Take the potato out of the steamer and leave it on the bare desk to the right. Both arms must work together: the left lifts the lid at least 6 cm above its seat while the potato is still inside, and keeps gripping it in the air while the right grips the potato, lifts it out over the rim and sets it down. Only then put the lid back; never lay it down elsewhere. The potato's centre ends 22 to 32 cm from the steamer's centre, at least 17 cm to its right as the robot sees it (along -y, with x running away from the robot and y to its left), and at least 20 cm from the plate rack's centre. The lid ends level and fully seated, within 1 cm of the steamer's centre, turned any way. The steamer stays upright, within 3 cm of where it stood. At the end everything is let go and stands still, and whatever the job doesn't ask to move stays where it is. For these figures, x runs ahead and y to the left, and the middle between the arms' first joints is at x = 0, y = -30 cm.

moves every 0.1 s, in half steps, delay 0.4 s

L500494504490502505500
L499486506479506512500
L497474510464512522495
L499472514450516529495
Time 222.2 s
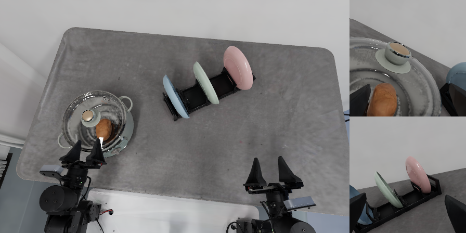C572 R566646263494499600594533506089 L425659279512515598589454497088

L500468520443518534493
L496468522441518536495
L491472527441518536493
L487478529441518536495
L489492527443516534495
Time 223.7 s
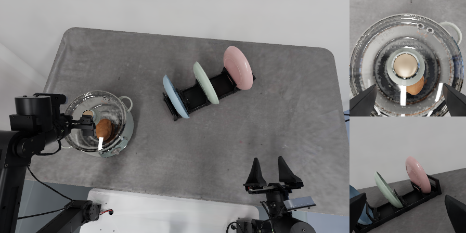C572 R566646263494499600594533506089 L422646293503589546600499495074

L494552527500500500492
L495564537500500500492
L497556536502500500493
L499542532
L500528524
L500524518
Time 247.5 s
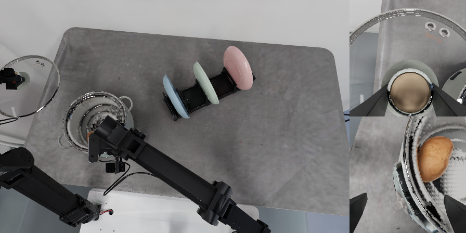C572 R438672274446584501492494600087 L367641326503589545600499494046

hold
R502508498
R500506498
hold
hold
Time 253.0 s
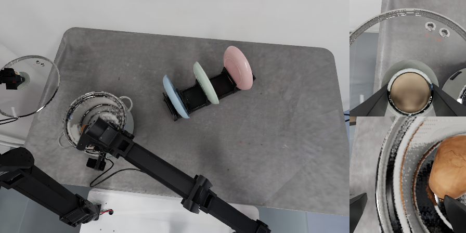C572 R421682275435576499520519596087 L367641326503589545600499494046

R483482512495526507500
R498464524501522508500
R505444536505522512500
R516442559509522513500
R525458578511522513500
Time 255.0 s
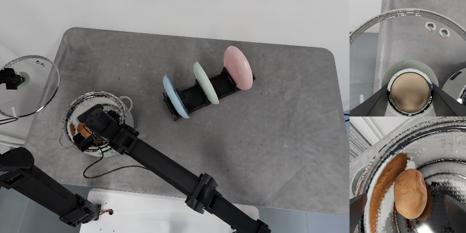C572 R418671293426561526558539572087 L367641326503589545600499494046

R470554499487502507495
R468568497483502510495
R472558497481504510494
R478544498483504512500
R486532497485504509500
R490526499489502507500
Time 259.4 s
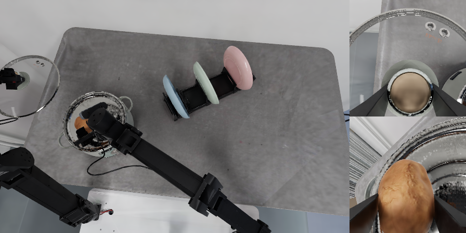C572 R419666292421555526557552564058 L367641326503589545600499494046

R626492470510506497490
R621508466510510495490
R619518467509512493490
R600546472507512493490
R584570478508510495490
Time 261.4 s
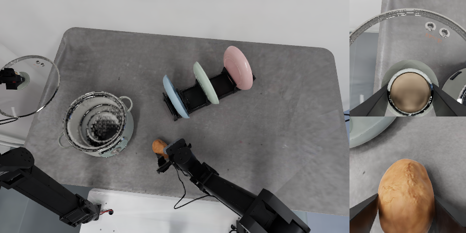C572 R483699276436563544573534559058 L367641326503589545600499494046

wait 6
R502502498500498498528
R502500498500500498528
R500500500500500500522
R493488507504500504505
R493486507504500504500
R494490505
R496494502
R512486495 L517500490
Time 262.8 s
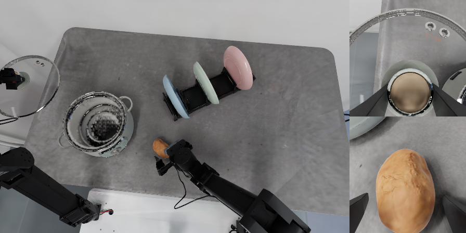C572 R484701275437565542574534558084 L367641326503589545600499494046

R525476486 L537500482
R544464476 L569494469
R557458466 L591492463
R561456462 L608492456
R558458458 L614494453
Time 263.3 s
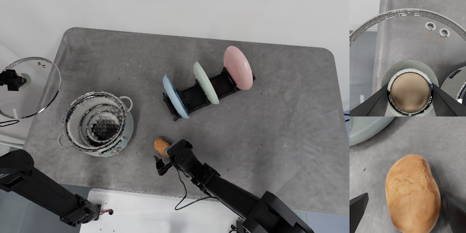C572 R484698275436563544574534559084 L369642324504590544600498494046

R545470466 L614496449
R534482475 L614496449
R519496484 L608512452502494502490
R507502491 L604528452502494502490
R502504496 L567560468502492502490
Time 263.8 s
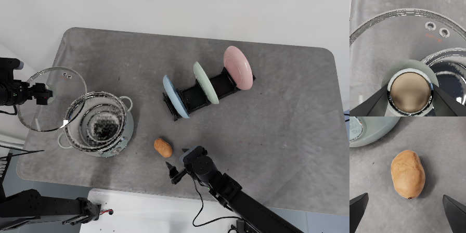C572 R497686268436562546574533558084 L396641312505590544600499492046

L535582485502492504490
L502570504505490506490
L491544511507492505490
L489512515509494505490
L491498511507496505490
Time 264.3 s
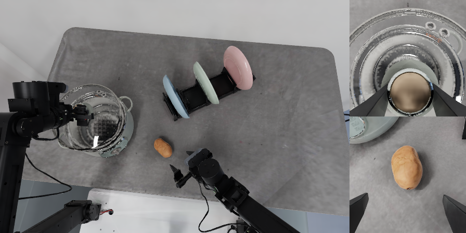C572 R500684266437563545574533558084 L422650300507590543599497490046

L491494507505498506490
L490496505505498506490
L490496505505498506490
L490496505503498506490
L492498505
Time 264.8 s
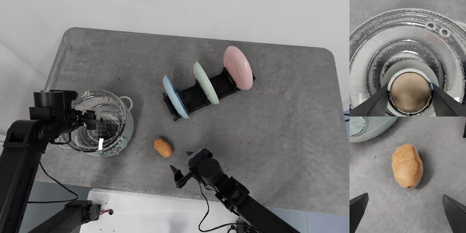C572 R500685265436564544574533559084 L422658300505590544600498493046

L496498502
hold
hold
hold
L500504502
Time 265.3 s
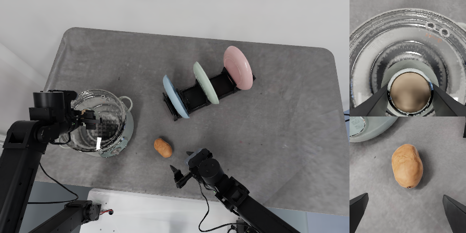C572 R500685265436564544574533559084 L421658300503589545600500494046

L500510502
L500516500
L500516498
L500516498
L500516500
L500520498
L500514498
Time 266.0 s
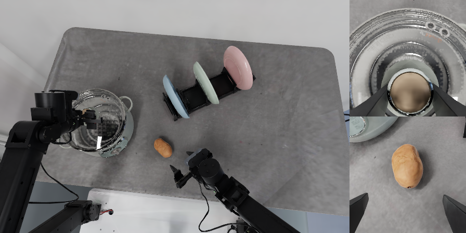C572 R500685265436563544574533559084 L421660301503589545600500494046

L500508498
hold
L500502496
L500502496
L500504496
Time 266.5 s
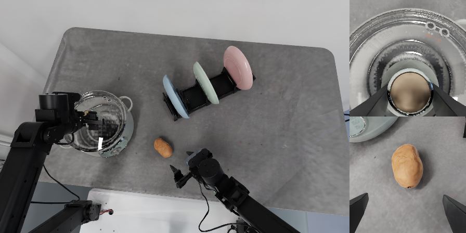C572 R500685265436563544574533559084 L421663301503589545600500494046

L500504496
hold
hold
hold
L500502498500498500525
L500502498500498498525
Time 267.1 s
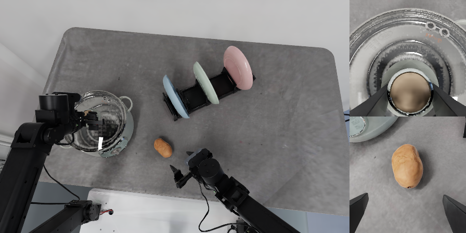C572 R500685265436563544574533559084 L421663301503589545600500494046

L500502498498500498520
L499512492494500499500
L499512490494500499500
L501508492
L501506494
L501482488
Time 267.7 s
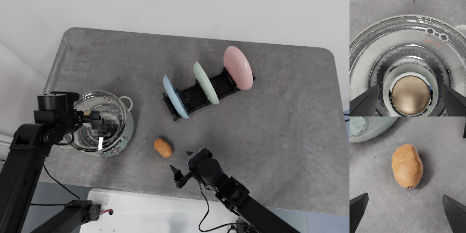C572 R500685265436563544574533559084 L421661302503588548600500494069

L500460478
L497428468
L496412458
L498428462
L499450468
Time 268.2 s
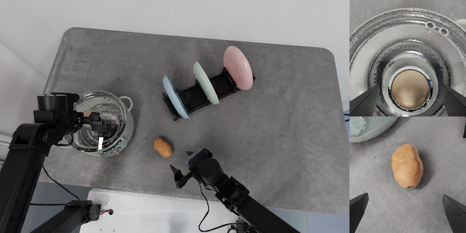C572 R500685265436563544574533559084 L421660299503589546600500494069

L500476480
L499492490
hold
hold
hold
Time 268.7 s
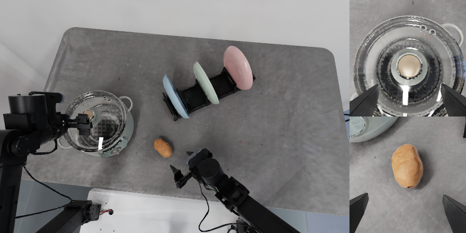C572 R500685265436563544574533559084 L421644293503589546600499495069

hold
hold
hold
hold
hold
hold
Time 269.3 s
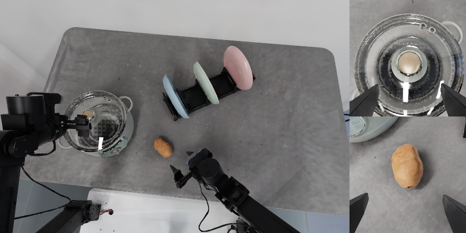C572 R500685265436563544574533559084 L420644292503589546600500494069

hold
hold
hold
hold
hold
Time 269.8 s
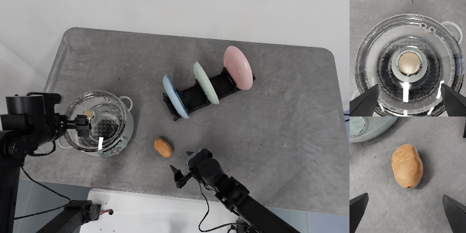C572 R500685265436563544574533559084 L420644292503589546600500494069

done
